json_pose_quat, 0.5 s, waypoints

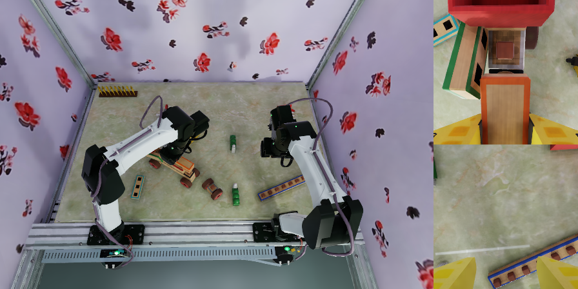R 257 -278 160, 24 -3 -97, -5 -100 2, 48. L 254 97 147, 9 29 -95, 85 -52 -8, 31. Camera -121 -44 912, 48 -3 -88, -2 -100 2
{"right": {"position": [0.257, -0.278, 0.160], "rotation": [0.011, 0.992, -0.023, 0.122], "gripper": 0.048}, "left": {"position": [0.254, 0.097, 0.147], "rotation": [0.108, -0.864, -0.480, -0.110], "gripper": 0.031}}

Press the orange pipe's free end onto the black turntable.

{"right": {"rotation": [0.008, 0.992, -0.020, 0.122]}, "left": {"position": [0.251, 0.099, 0.139], "rotation": [0.106, -0.864, -0.479, -0.110], "gripper": 0.000}}
